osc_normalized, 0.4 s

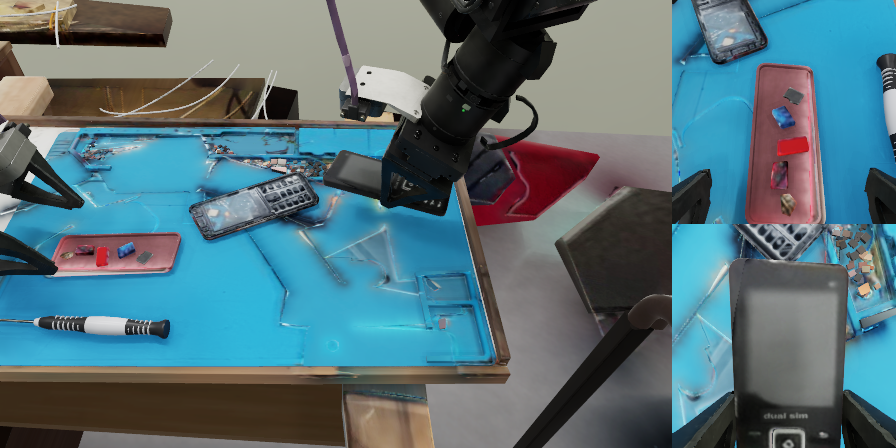R 324 -79 68, 10 38 -92, 96 -28 -1, 53. L 249 256 46, 7 -78 -62, -99 -10 3, 81. Camera -62 -29 429, 66 2 -75, 5 -100 2

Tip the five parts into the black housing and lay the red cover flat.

[0.000, 0.000, 0.000, 0.000, 0.000, 0.000, -0.02, 0.024, 0.001, -0.090, 0.003, 0.008, -0.013, -0.82]
